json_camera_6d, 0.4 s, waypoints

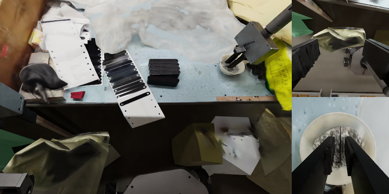R 387 -154 674, -28 45 85, -20 -89 41, 17. L -348 61 393, -7 41 91, 98 -14 13, 72. Camera 555, 7 -44 -90
{"right": {"position": [0.387, -0.154, 0.674], "rotation": [-0.938, 0.056, -0.342, -0.203, -0.889, 0.410], "gripper": 0.017}, "left": {"position": [-0.348, 0.061, 0.393], "rotation": [-0.178, -0.903, 0.391, 0.982, -0.136, 0.133], "gripper": 0.072}}

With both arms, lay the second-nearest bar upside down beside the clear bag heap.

{"right": {"position": [0.383, -0.166, 0.644], "rotation": [-0.938, 0.054, -0.344, -0.203, -0.887, 0.414], "gripper": 0.016}, "left": {"position": [-0.348, 0.061, 0.393], "rotation": [-0.178, -0.903, 0.391, 0.982, -0.135, 0.133], "gripper": 0.072}}
